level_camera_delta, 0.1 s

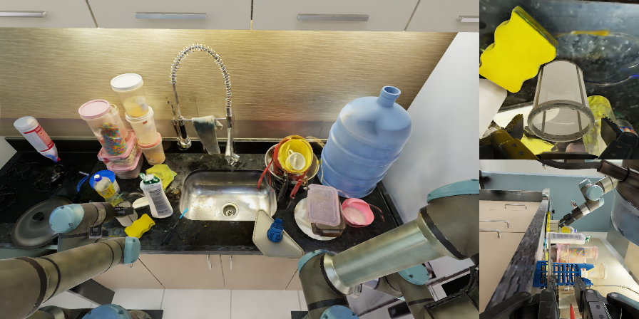R 286 873 312, -94 -5 34, 4 -100 -3, 24. L -486 835 482, -2 82 57, -100 0 -3, 88. Camera 928, 1 74 68, 100 -1 0

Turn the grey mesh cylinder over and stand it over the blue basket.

R506439498500500500499 L500514510500500500500
